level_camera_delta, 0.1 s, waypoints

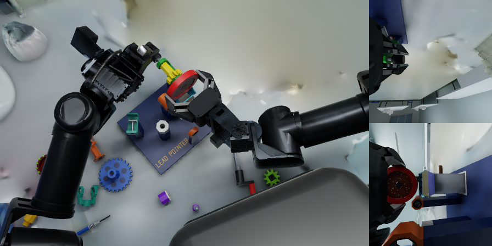R -12 724 291, -64 24 73, -75 -3 -66, 96. L -88 715 370, 34 69 64, 53 -70 47, 25. Camera 907, 0 97 25, 100 0 0

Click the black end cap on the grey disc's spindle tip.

R499500501500500500475 L504499496500500501475
